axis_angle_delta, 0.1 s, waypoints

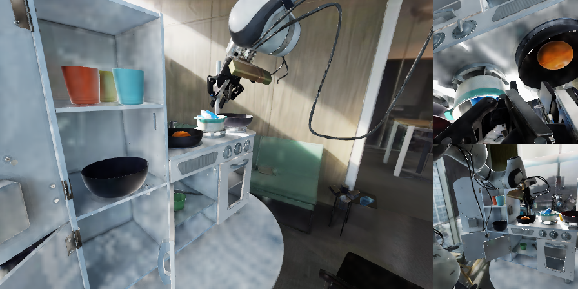R 638 -43 600, 51 1 -86, 24 96 16, 31. Camera 131 413 643, 71 -65 -27, -67 -75 4

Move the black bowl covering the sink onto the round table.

position: 1.8 -0.2 -0.8; rotation: 0.64 -0.30 -0.71 1.3; gripper: 3.2
